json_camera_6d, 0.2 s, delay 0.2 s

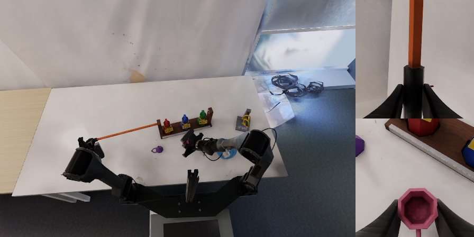R 50 144 1056, -48 6 87, 62 -68 39, 36. L -466 127 999, -9 -54 84, 15 82 55, 20. Camera 1031, -3 -52 -86
{"right": {"position": [0.050, 0.144, 1.056], "rotation": [-0.619, -0.729, -0.291, 0.619, -0.681, 0.391], "gripper": 0.036}, "left": {"position": [-0.466, 0.127, 0.999], "rotation": [0.984, -0.177, -0.003, 0.150, 0.824, 0.547], "gripper": 0.020}}

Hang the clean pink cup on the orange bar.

{"right": {"position": [0.045, 0.136, 1.054], "rotation": [-0.720, -0.616, -0.320, 0.517, -0.784, 0.345], "gripper": 0.030}, "left": {"position": [-0.453, 0.122, 1.001], "rotation": [0.984, -0.177, -0.002, 0.150, 0.824, 0.546], "gripper": 0.000}}
